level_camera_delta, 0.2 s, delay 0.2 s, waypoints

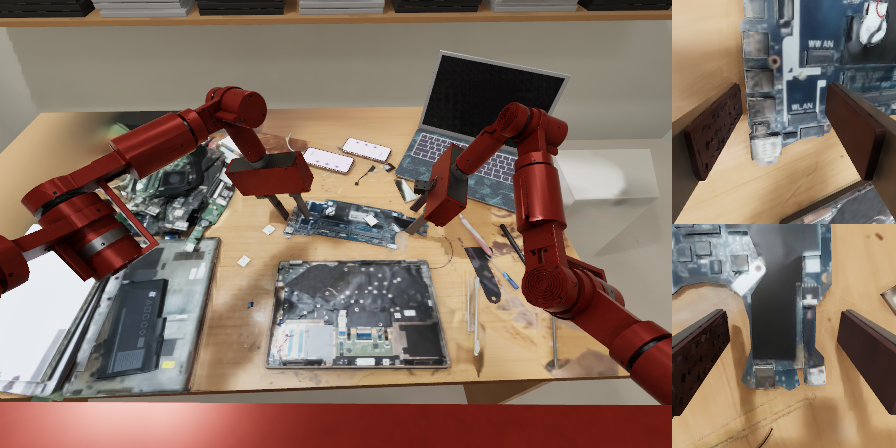R 182 579 482, -33 94 10, 28 0 96, 65. L -96 576 492, 31 95 1, 93 -30 -23, 51. Base. Head 0 52. Camera 605, 0 78 63, 100 0 0

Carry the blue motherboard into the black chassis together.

R498508500499499500458 L502508500501500500499 B500500500
